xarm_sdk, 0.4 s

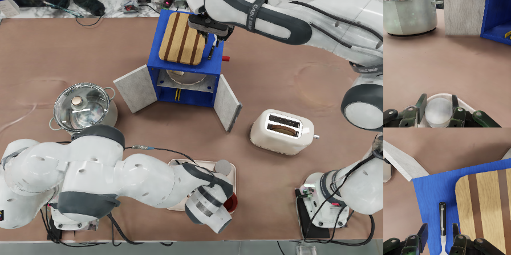R 496 -53 365, 0 0 -100, 33 95 0, 36. L 107 105 23, 70 56 -45, 62 -78 -2, 37. Camera -89 23 1036, 35 0 -94, -1 -100 0
right.set_servo_cartesian([496.2, -53.5, 364.8, -179.9, -0.1, 161.0])
right.set_gripper_position(365)
left.set_servo_cartesian([107.1, 104.7, 23.3, -178.1, -63.5, 36.8])
left.set_gripper_position(371)

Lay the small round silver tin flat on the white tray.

right.set_servo_cartesian([496.1, -53.6, 364.5, -179.9, -0.2, 161.0])
right.set_gripper_position(357)
left.set_servo_cartesian([109.0, 99.8, 17.5, -180.4, -63.2, 38.5])
left.set_gripper_position(53)
